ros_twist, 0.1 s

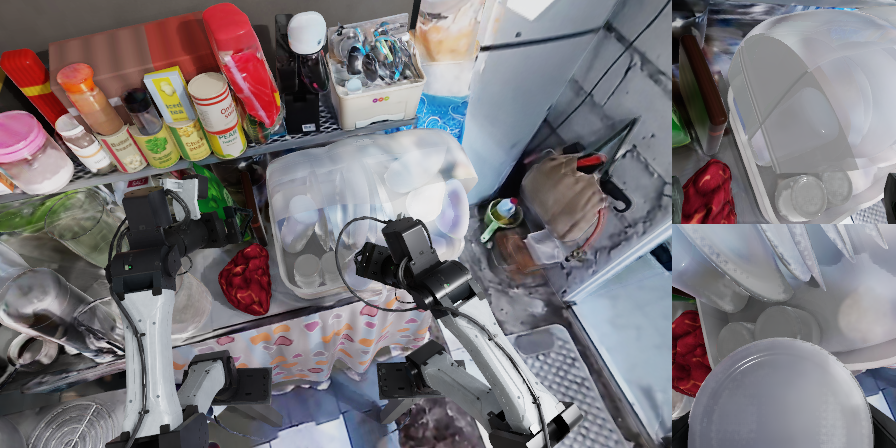R 194 -110 240, 54 37 -75, -9 -87 -49, 68. L 260 178 329, 72 -42 -56, -20 -89 41, 98. Camera -164 -29 980, 52 -1 -85, -3 -100 -1

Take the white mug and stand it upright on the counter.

right_twist: {linear: {x: -0.021, y: 0.037, z: 0.063}, angular: {x: 0.97, y: 0.21, z: 0.01}}
right_gripper: {position: 0.026}
left_twist: {linear: {x: -0.092, y: -0.124, z: 0.017}, angular: {x: -0.57, y: -0.36, z: -0.51}}
left_gripper: {position: 0.098}
